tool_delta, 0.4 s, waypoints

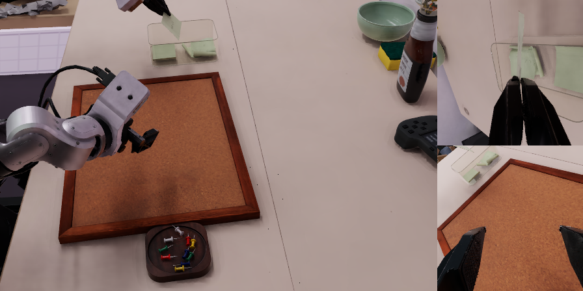R -133 483 628, 35 41 84, 78 38 -51, 66. L -117 472 980, 64 76 0, -76 64 1, 1. Camera 592, -1 65 76, 100 1 0

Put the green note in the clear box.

R500500500500500500499 L465504501492493490499
